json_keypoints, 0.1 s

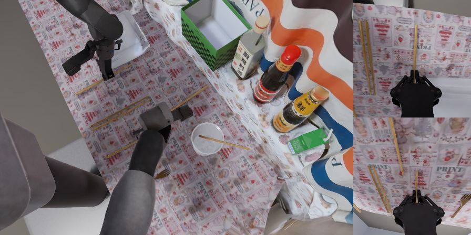R 303 30 22, -8 14 -99, 0 -99 -14, 5. L 263 300 33, -25 -1 -97, -3 100 0, 5. Camera 262 -217 940, 16 26 -95, 86 -50 1
{"right": {"points": [312.9, 12.2, 140.6, 303.0, 41.8, 24.0, 302.9, 17.4, 20.4]}, "left": {"points": [293.5, 301.0, 149.0, 262.5, 312.5, 32.9, 263.3, 287.5, 32.9]}}

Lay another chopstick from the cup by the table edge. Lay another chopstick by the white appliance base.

{"right": {"points": [312.1, 13.0, 132.1, 302.5, 39.9, 15.1, 302.4, 20.1, 12.3]}, "left": {"points": [291.9, 301.3, 130.6, 261.3, 311.2, 14.5, 261.3, 291.2, 14.5]}}
